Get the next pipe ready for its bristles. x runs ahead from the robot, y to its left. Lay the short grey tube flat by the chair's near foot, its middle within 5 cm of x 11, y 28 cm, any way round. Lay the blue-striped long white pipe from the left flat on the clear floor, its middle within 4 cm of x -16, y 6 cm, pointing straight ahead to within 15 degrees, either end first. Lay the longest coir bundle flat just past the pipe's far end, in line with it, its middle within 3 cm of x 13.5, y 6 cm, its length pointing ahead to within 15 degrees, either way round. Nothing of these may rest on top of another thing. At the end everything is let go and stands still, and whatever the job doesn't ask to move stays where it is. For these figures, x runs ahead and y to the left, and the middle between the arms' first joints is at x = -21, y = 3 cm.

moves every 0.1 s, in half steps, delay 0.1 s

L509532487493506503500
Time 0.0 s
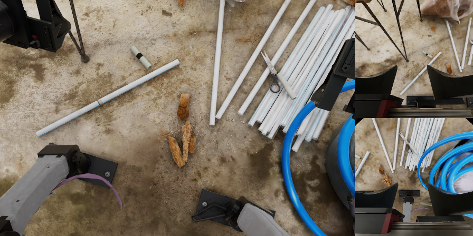C579 R570601276515588544595500469087 L437602318522557579596502472087

L517564475485512503500
L526594462467528514491
L531600457453544522491
L534602460448558529485
L535602464447564533490
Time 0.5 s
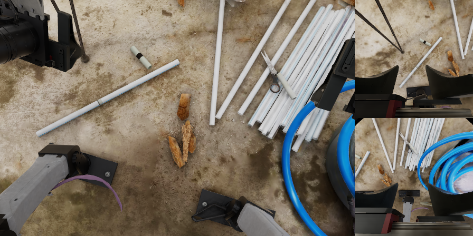C579 R570601276515588544595500469087 L441621309527579555590499457075

L533594466452566538484
L529594467457566543489
L518596471460564549491
L508604469461562554500
L501610474468552551500
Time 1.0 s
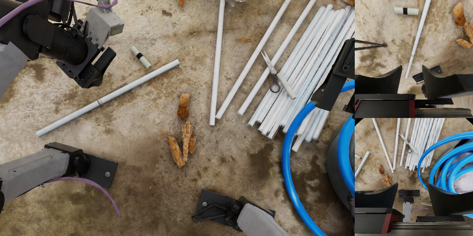C579 R570601276515588544595500469087 L449642301518598511563497423057

L496612477477542545500
L492594490490526529500
L489578496497514518500
L488544500500508510500
L493522497498506508500
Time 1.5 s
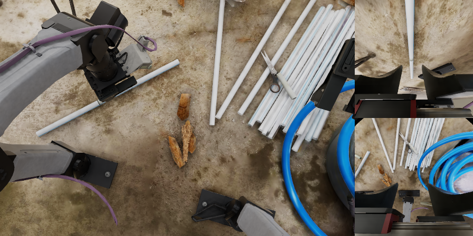C579 R570601276515588544595500469087 L449660298502600499550498413057

L496508499499504504500
L498506502
L498506502
L498506500
L498506500
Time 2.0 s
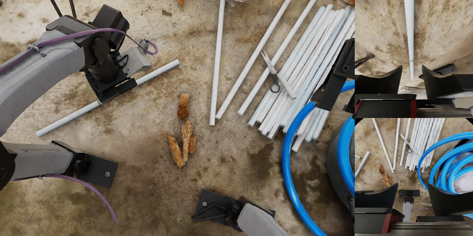C579 R570601276515588544595500469087 L449661298501600499549499413057

hold
hold
hold
hold
L498518500
L494536499
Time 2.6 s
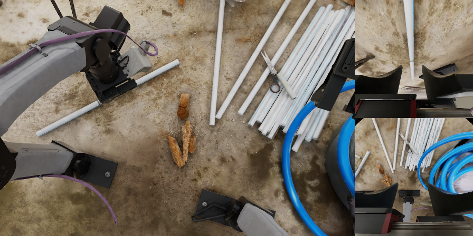C579 R570601276515588544595500469087 L449662298500600499548499412057

L493548497498500502495
L491550494498500502495
L493542497498500502494
L493536497
L496526499
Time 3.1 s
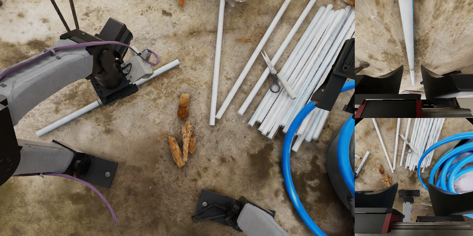C579 R570601276515588544595500469087 L448672298500600499547499412049

L496520497
L496512499500498500460
L498504500500498500460
L498500500500498500469
L498500500500498500486
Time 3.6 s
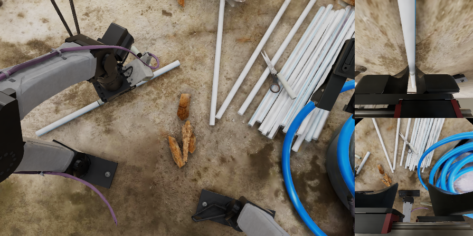C579 R570601276515588544595500469087 L448675298499600499547499412015

L498500502500498500486
L498500502500498500486
L504478511505498497490
L510458522509498494490
L510438522511498494490
L512422525514498492490
L513408529518498491490
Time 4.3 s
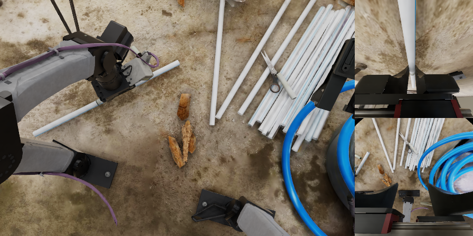C579 R570601276515588544595500469087 L448670297499600498547499412015

L512400531520498490490
L507448518509498496490
L500500502498498502490
L495516493493498503490
L494512491493498503490
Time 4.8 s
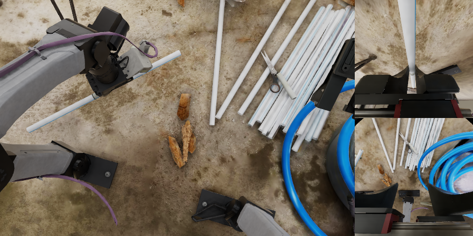C579 R570601276515588544595500469087 L449662298500600500547500412015

hold
hold
hold
L517484485502510498490
L535470468505522497490
L543470455505546497490
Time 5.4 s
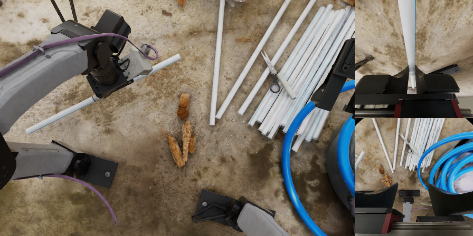C579 R570601276515588544595500469087 L450663296499600498543499409015

L542472451505560495490
L534482448502572498490
L531488445502578498490
L529490446502582498490
L527490446502582498490
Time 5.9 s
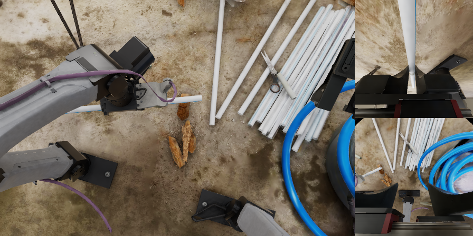C579 R570601276515588544595500469087 L458660285500600500498500400015

L527492446502582498490
L527494446502582498490
L525496446500582498490
L524496448500582498490
L525498446500584498490
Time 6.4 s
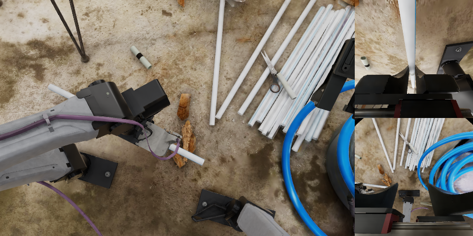C579 R570601276515588544595500469087 L464660273500600500445500416015

L525498444500584498490
L523500443500582498490
L523500443500582498490
L527500444501582496490
L533500443501582494490
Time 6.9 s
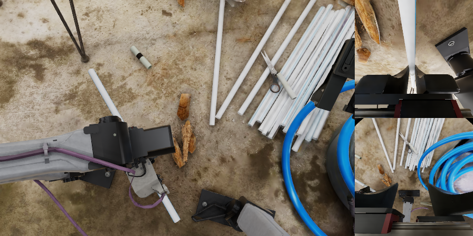C579 R570601276515588544595500469087 L469661261500600500409500458015

L531502445501580494490
L531502445501578494490
L522512449500572500490
L519524453501568506490
L517536452501556506490
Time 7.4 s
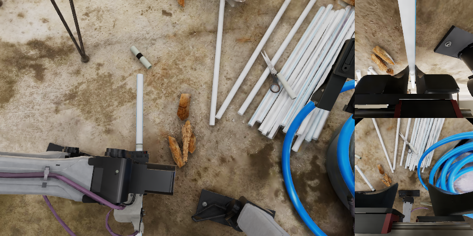C579 R570601276515588544595500469087 L475663250501600500400501507015

L518542448501548504490
L511544461500530502490
L505546474500516502490
L498540487500508502490
L497530493
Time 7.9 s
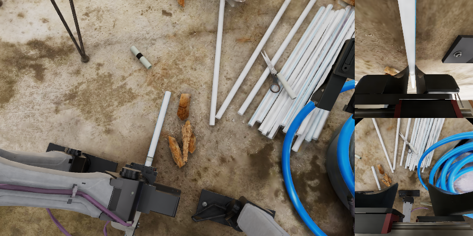C579 R570601276515588544595500469087 L478673244499600500404499527015

L497516495500504502526
L497506495500502502526
L499502496500502500521
L499502494
L499502496
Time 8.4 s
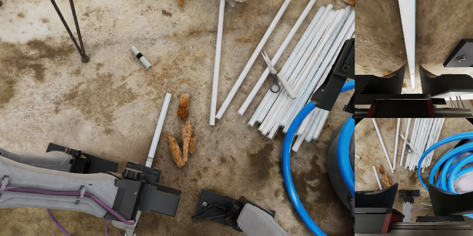C579 R570601276515588544595500469087 L477675244499600500404499527040

L499500496
hold
hold
hold
hold
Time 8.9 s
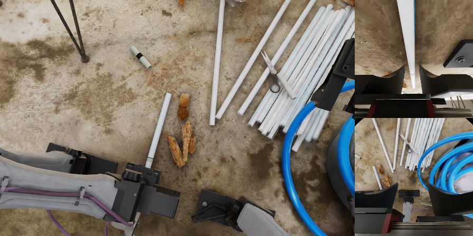C579 R570601276515588544595500469087 L477675243499600500404499528040

hold
L511476496497500495518
L522452494496500489518
L524430492494500487511
L528416491495500485500
L521404506496496489500
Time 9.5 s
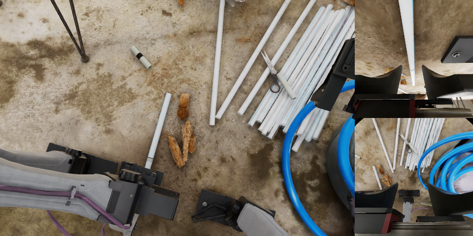C579 R570601276515588544595500469087 L477668243500600500404500528058

L515396519496492489500
L515408562496478487500
L513424600498468487500
L505458631499458494500
L503480643500456500500
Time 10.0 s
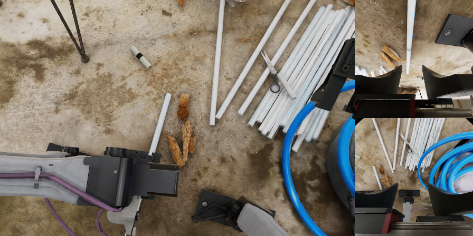C579 R570601276515588544595500469087 L477654255501600500401501510058

L504486651500454498500
L509484656501454496500
L506480660503454493500
L506480662503454493500
L496482658501452496500
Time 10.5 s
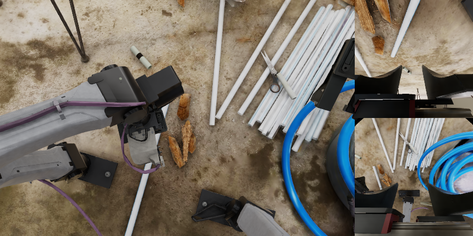C579 R570601276515588544595500469087 L474653291499600500406499465058

L493482655500448498500
L491482653500454498500
L489482651503460496500
L491504631503474496500
L493524611503486496500
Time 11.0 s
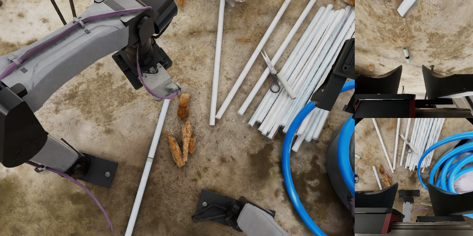C579 R570601276515588544595500469087 L473653322500600500422500438058

L494546562498494500500
L496556532
L498534512
L492520500
L492510500
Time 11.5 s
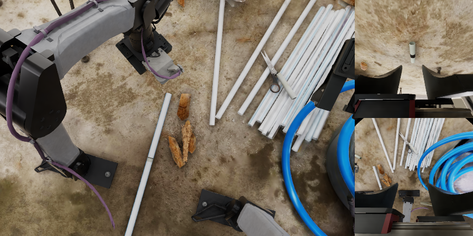C579 R570601276515588544595500469087 L472661329500600500424500435058

L493508503
L493508503
L493508503
L498506500
hold
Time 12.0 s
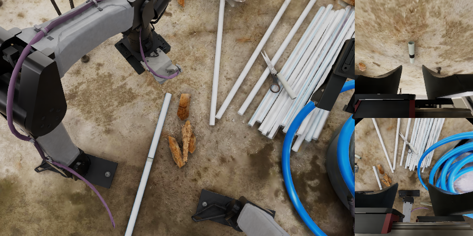C579 R570601276515588544595500469087 L471662329499600499424499436058

hold
hold
L502524502498500500494
L501550504498500500494
L500562500498500502487
L497560495496500501490
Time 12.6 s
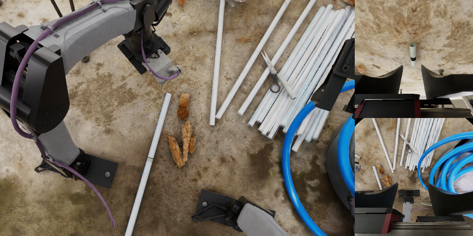C579 R570601276515588544595500469087 L471668330500600499423499436049

L498542498498500502491
L498530498
L498516498
L498506498
hold
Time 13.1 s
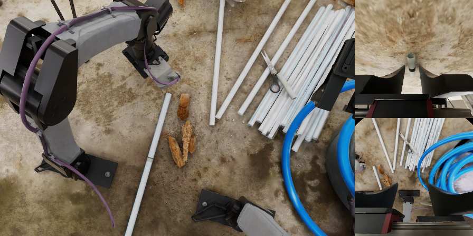C579 R570601276515588544595500469087 L471675330499600498423498436041

hold
hold
L500500500500500498460
L500500500500500498460
L498500498500500500482
L500500498500500500485
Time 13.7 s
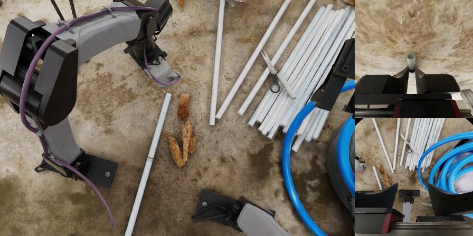C579 R570601276515588544595500469087 L471675330499600499423499436016

L500500498500500500485
L498500498500500500485
L503486505
L506472509502500498490
L509438516507500495490
L512406521512500492490
L519378530519500487490
L522360535523500484490
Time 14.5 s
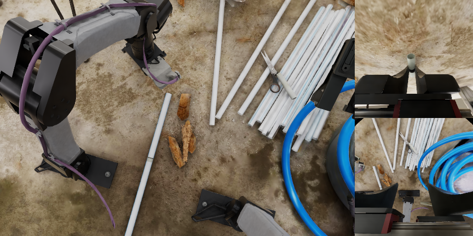C579 R570601276515588544595500469087 L470669329498600496423496436016

L514422521514500490490
L503496505502500498490
L498520498
L497516495
L502504502
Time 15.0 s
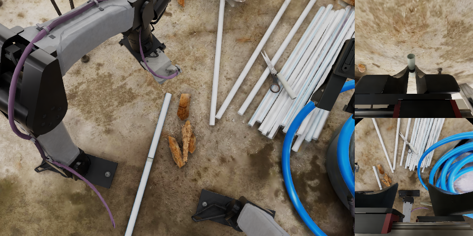C579 R570601276515588544595500469087 L471663330500600499423499436016

L503498505
L503498505
L503498505
L503498505
L503498505
L503496505
L503496505
L503494505
L503494505
L503494505
L474482497505488497490
L441472487507474495490
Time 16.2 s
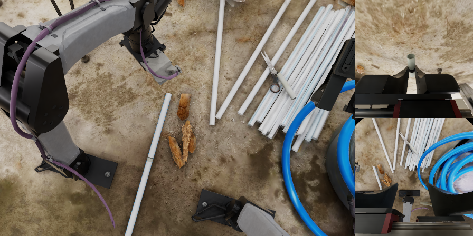C579 R570601276515588544595500469087 L471664330499600498423498436016

L409476474507456495490
L393478463505442497490
L407502464503444496490
L419528464500448498490
L448556466496466501490
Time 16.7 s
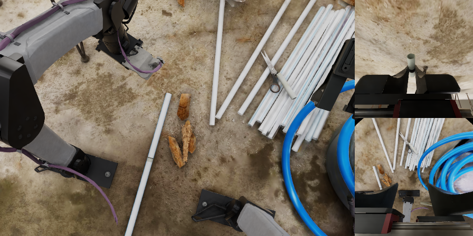C579 R570601276515588544595500469087 L453664327501600502447502415016

L468570465491480502490
L483558472491490502490
L487550473491494504490
L488532477493496503525
L490518480493496503525
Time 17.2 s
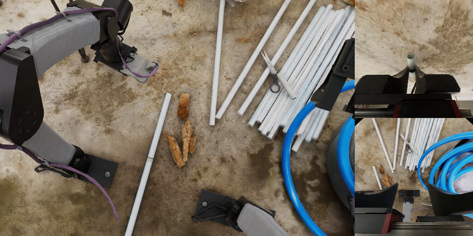C579 R570601276515588544595500469087 L449673325501600501453501412019

L492512480496496501520
L491512482496496501500
L492512480496496501500
L492510480493496503500
L492506486
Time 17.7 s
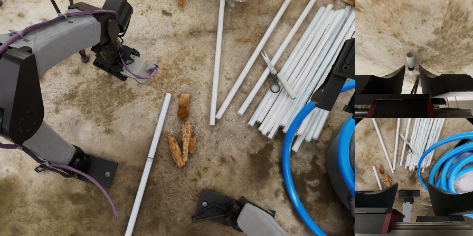C579 R570601276515588544595500469087 L449674324500600500454500411040

L495502493
L497504495
L499502496
L499502496
hold
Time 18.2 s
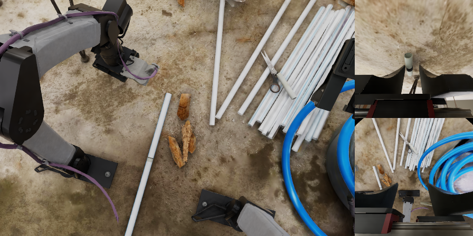C579 R570601276515588544595500469087 L449674323500600499455499411040

hold
R474518495 L502474509505502497518
R447538490498498502500 L507446518511502496518
R408560480489494504493 L508426522513502494511
R387570474483494505493 L512408531518500493500
R379580473477496506482 L507392526520500494500
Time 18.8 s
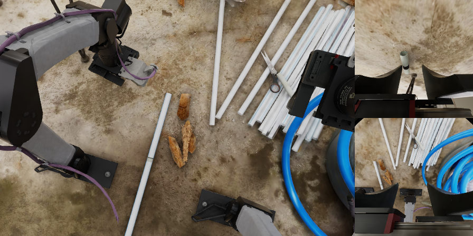C579 R556611273508592539598501478081 L448669321499600496455496411058

R381584473473498505486 L501386515518502493500
R381586473471500505478 L482392478513502494500
R381586473471500503485 L467402451511502496500
R381588475471500503483 L459426439509502496500
R378594477467500502490 L457452437507504497500
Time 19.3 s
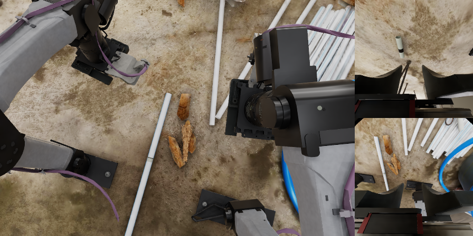C579 R532627267501598520599501490051 L443653315499600497456497410058

R382600477467500500494 L463474448504504499500
R384606476469500500500 L471482460502506498500
R408606478477504502500 L484486479504506499500
R431604479483506503500 L493488493504506499500
R461588480489508502500 L500490500506506499500
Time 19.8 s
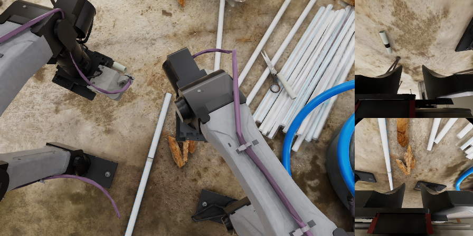C579 R509649264501600502600499497044 L437649305499600497457497410058

R479574484494508501500 L500490502506504499500
R490546488496506499500 L500490502506504499500
R494522489496504499500 L502488502507504497500
R495510493 L500490502504504499500
R495508495 L500494502
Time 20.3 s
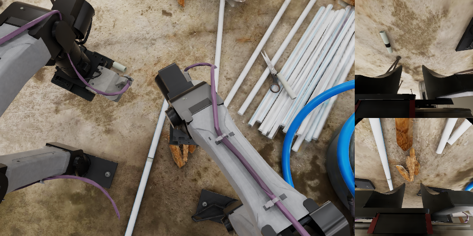C579 R507659263501600500600499495044 L437648305500600499455499411058

R495506495
R495506495
R495506495
R497504495
R498502498
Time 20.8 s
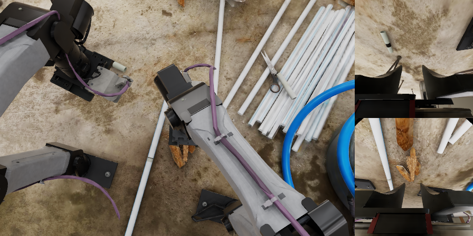C579 R506660262501600499600499494044 L437648305500600499454499411058

hold
hold
R499516504500502500494
R498532508500502500494
R499542504498502500494
R502544500
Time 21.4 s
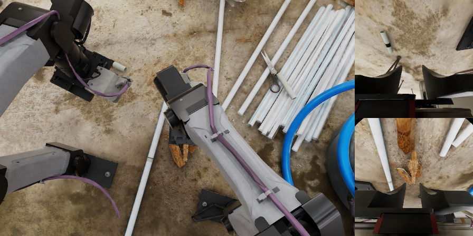C579 R505665263500600499600500493038 L436648305500600498454499411058

R504536499
R504532499
R504524499
R504520501
R504510501
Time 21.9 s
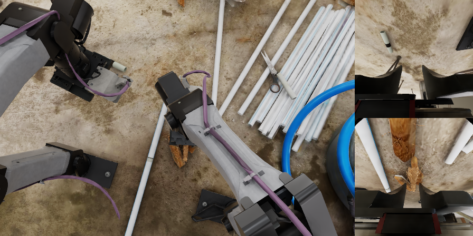C579 R505671263500600499600500493036 L436648305500600498454499411058

R504504501
hold
hold
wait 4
R500500500500502500463
R500500500500502500463
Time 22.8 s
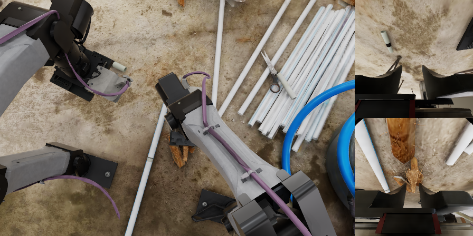C579 R505672263501600498600499493015 L437648305500600499454499411058

R500500500500500500485
R500500502500500500495
R500500502500500500495
R500500502500500500495
R494478509506500503495
R490456519511500506495
R490438520511500506495
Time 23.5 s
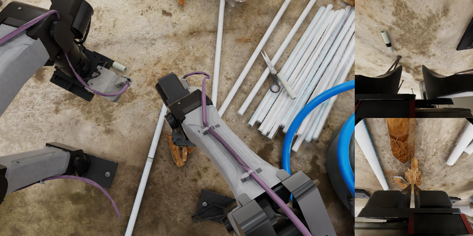C579 R505672262501600498600499493006 L437648305500600499454499411058

R488420520511500506495
R487404524515500509495
R487396524519500510495
R493446513509500504495
R502500498498500498495
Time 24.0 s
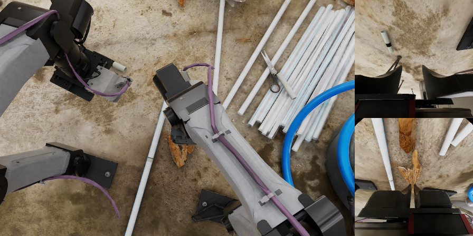C579 R505659264499600501600501493006 L437648305500600499454499411058

R506518491493500495495
R506516489493500497495
R503504496
hold
hold
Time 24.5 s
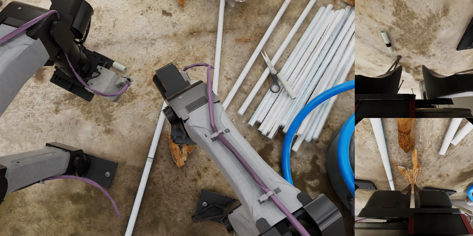C579 R505660263500600499600500493006 L437648305500600499454499411058

R495492538502502500495
R487484577506504503495
R484482617506510503495
R486480636504514501495
R489486642502518500495
R490490649502520500495
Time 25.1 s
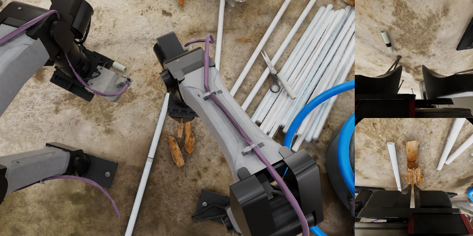C579 R502660284500600499599500483006 L437648305500600499454499411058

R489490644504522501495
R488488638504522501495
R489498622504518501495
R489508612506514501495
R492532584506508501495
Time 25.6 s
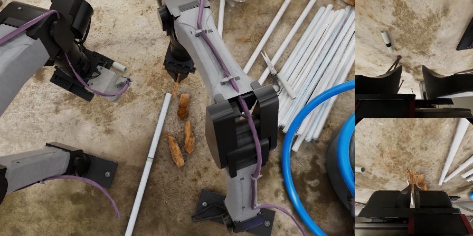C579 R500661312500600499596500471006 L437648305500600499454499411058

R494548562507504503495
R499558526502502500495
R503560505496502499495
R506550489493500497495
R506544489493500497495
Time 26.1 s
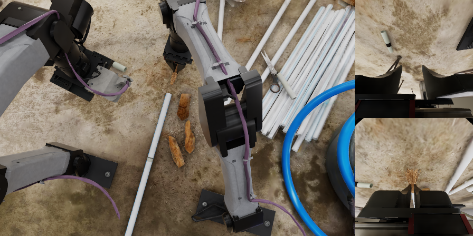C579 R499672317500600500595500469006 L437648305500600499454499411058

R505526495496502499529
R502514498498500500529
R504508499498500500520
R504506501
R504506501
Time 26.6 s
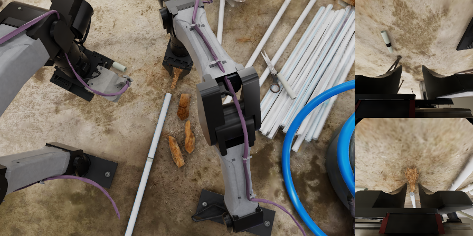C579 R500675317500600498595499469033 L437648305500600499454499411058

R504506501
R502506500
R502504500
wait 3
R499482506502500500516
R496466509504500501516
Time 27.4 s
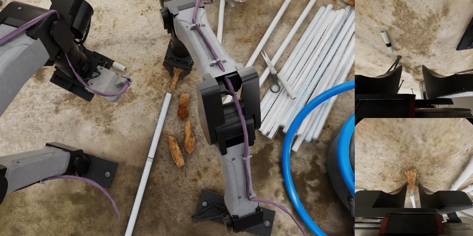C579 R500675317500600498595499469040 L437648305500600499454499411058

R495430513510500502510
R495398513513500505500
R503380505513500505500
R512368500515500505500
R541374477515500505500
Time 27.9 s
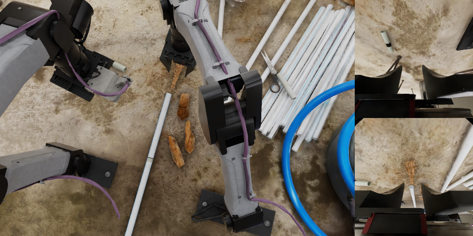C579 R501665315501600495595498468049 L437648305500600499454499411058

R565382459516500503500
R583408441510498502500
R583438437506496501500
R569464446502494500500
R555474456500494500500
